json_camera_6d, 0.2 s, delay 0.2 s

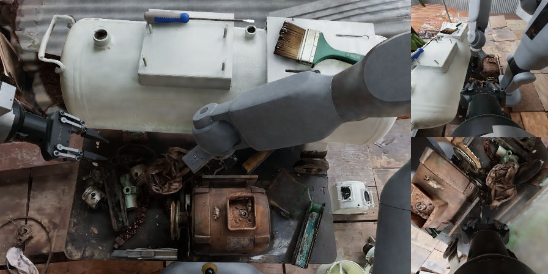R 43 61 936, 6 25 97, -63 -74 23, 18. L -205 25 679, 64 27 72, 2 93 -37, 34. Camera 1013, 0 -38 -92
{"right": {"position": [0.043, 0.061, 0.936], "rotation": [-0.774, 0.623, -0.111, -0.630, -0.743, 0.227], "gripper": 0.018}, "left": {"position": [-0.205, 0.025, 0.679], "rotation": [0.769, -0.250, -0.588, 0.018, 0.928, -0.371], "gripper": 0.034}}

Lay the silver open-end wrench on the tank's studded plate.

{"right": {"position": [0.053, 0.075, 0.992], "rotation": [-0.778, 0.619, -0.109, -0.626, -0.745, 0.232], "gripper": 0.019}, "left": {"position": [-0.223, 0.121, 0.733], "rotation": [0.781, -0.244, -0.575, 0.006, 0.924, -0.383], "gripper": 0.039}}
